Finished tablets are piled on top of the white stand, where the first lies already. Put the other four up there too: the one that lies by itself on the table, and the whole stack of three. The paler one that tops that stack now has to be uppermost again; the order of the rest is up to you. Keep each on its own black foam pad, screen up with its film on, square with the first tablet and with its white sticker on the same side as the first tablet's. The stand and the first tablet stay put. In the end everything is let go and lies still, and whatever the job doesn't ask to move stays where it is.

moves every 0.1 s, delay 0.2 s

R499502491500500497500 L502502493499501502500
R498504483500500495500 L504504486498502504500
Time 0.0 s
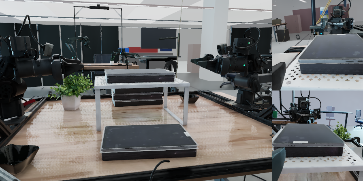C512 R555514459400494493493493600080 L449515440593494537537510408080

R497506467499500490500 L507508472496503509500
R495509455499501486500 L510511462494504513500
R494513444499501481500 L511514452493505515500
R493516440499501478500 L513517447492507516500
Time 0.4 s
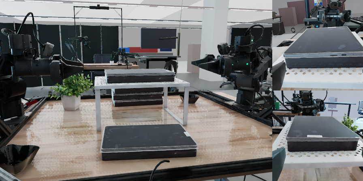C512 R554516450400504492492494599080 L452518432594504534533511406080

R494521438500500477500 L513523445491507518500
R494525439500500477500 L513527446491507519500
R494529441499500478500 L512532449493507518500
R495534444499500479500 L512537452493507517500
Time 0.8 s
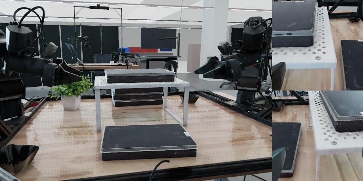C512 R551524425406534493491496600080 L457525411593529523523506403080

R496540449500499483500 L511541456494506514500
R496545452500499487500 L510545459495504511500
R496547461500500493500 L507545468497503506500
R497547468 L506542475498501502500
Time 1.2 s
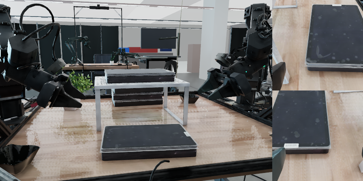C512 R550539404419558493490498599080 L462541393585551513513503401080

R498536480 L503532485
R498525488 L502522491
R499511496 L501511496
R500504499 L500504499
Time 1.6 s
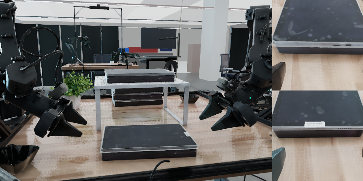C512 R549556393421561493490499599080 L463556384584554510512501401080

hold
hold
R498503500 L502503500500500500460
R496506500 L504506501501500501460
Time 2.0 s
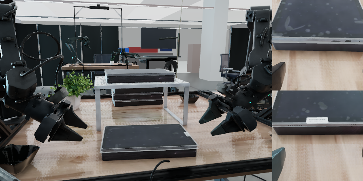C512 R548558392421561493490499599080 L464558383584554510512501401080

R491510500 L509509502500500501460
R487513499500500499500 L513511501500500500460
R485515499 L514512501500500500463
R485515499 L515512501500500500479
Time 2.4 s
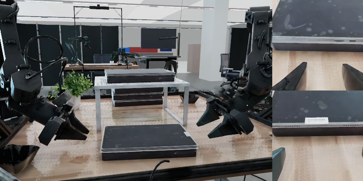C512 R546560392421561493490499600080 L466561384583555511512501401029

R487511498 L514510501
R488508498 L512507501
R489505499 L510504501
R491503499 L509502501
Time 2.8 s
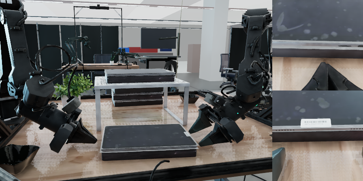C512 R541566391422562493490499600080 L472565385583555511512501401000

R492501499 L507501500
R494500498 L506500500
R495499500 L505499501500499500500
R495497501499501501500 L505497500499499499500
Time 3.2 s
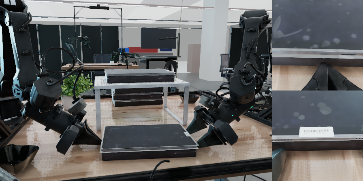C512 R537567391422562493490499600080 L475566385583555511512501401000

R494495501 L504496500
R493495502499502502500 L505495500499499498500
R492494501499502502500 L505494500498499497500
R492492500498502503500 L506494499498499497500
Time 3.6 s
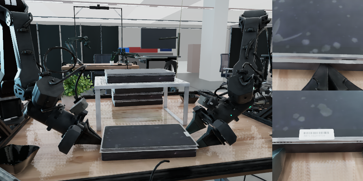C512 R537567391422562492490499599080 L476566385583555511513501401000

R492490500498503503500 L505493499498498498500
R493490501498502502500 L505491499
R492486500498502502500 L506487499
R493485502499502502500 L505485500499499497500
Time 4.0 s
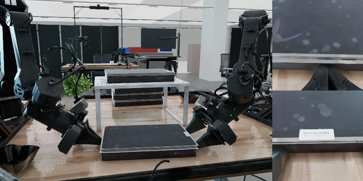C512 R536566391422562492490499599080 L476566385583555511512501401000

R493482501499502502500 L505483500499499497500
R494482501499502502500 L505482501499498497500
R493483501498502503500 L505484501
R493486501498502503500 L505486500
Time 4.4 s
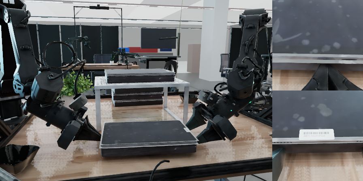C512 R536563391422563492490499599080 L475562385583555511512501401000

R494490501499502502500 L505490500
R493491501499502502500 L505492500
R493493501498502502500 L505493500
R494493501498502502500 L505494501
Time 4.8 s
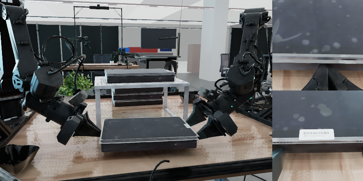C512 R536561391422562492490499599080 L475560385583555511512501401000

R493493502499502502500 L505493500
R493493501499502502500 L505494500
R493493501498502502500 L505494500
R494493501498502502500 L505493500
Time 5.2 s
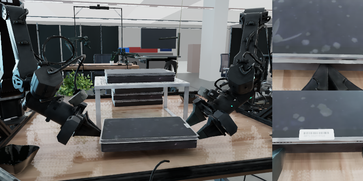C512 R536560391422562492490499599080 L475560385583555511512501401000

R494494502499502502500 L505494501
R493494501499502502500 L506493500
R493493501499502503500 L505494501
R494493501498502502500 L505493500
R494493500498502502500 L505495501
R493493501498502502500 L505494500
R493494501499502502500 L505494501
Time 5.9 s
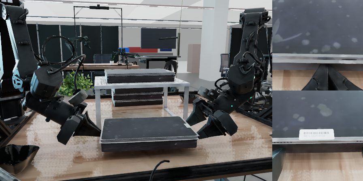C512 R536560391422562492490500599080 L476560385583555511512501401000

R494494501499502502500 L505494501
R493486501498502502500 L505487501
R492480502498503503500 L505480501
R493468502499502503500 L504469501
R494460502499502502500 L504459501
R494449503499502502500 L503449502
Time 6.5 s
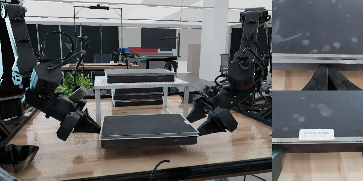C512 R536557391422562492490500599080 L475556385583555511512501401000

R495444504499502502500 L503444503
R494441507499502502500 L503441506499499499500
R494442510499502502500 L502441509
R494445519 L500445518
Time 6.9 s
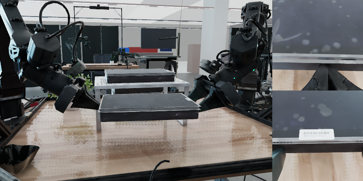C512 R536539391422562492490500599080 L476538385583555511513501401000

R493448527 L499449525
R492458539500501502500 L498459535500497498500
R492466547500499502500 L498466542500497498500
R491478553500498502500 L497478547501496499500
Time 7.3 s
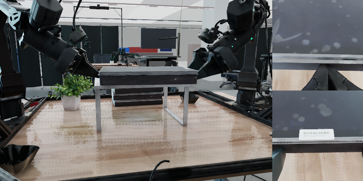C512 R535519398422562492490500599080 L475518392583555511513500401000

R491486556500497502500 L497485548500496499500
R491492557500496502500 L497492549500496498500
R491494557500496502500 L497494549500496498500
R491494557500496502500 L498495549501496498500
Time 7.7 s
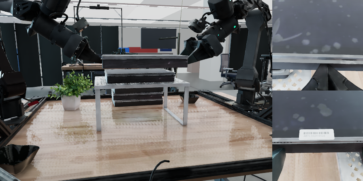C512 R533512419423562489485499599080 L473512411582556515518501402000

R491495556500497503500 L498495549501497498500
R492496549500498503500 L498498545
R493498541500498503500 L498497540
R494503527 L500504527
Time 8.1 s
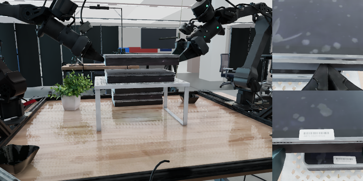C512 R530513442424563485480499598080 L471512431581556519522501403000

R495509515 L501510516
R496509505 L502510506
R496506502 L503507503501500497500
R496502500 L503504500
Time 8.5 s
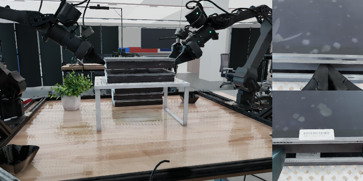C512 R529517452424563484480500598080 L470516440581556519523500403000

R496501499 L503502500
R497500499 L502500501
R498500500500500501500 L501501501500500500500
R499501500 L500502500
